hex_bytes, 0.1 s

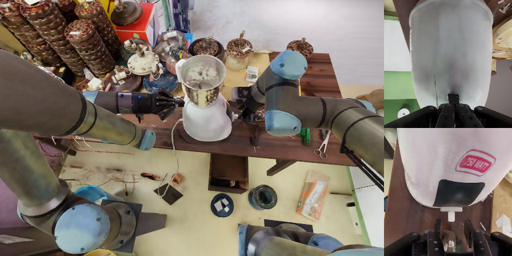R 160 634 370, -18 97 17, 2 -17 99, 35. L -69 560 371, 96 25 13, -13 0 99, 0. Camera 756, -5 90 43, 100 6 0

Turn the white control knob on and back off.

8008008008008008009A1800800800800800800FF9
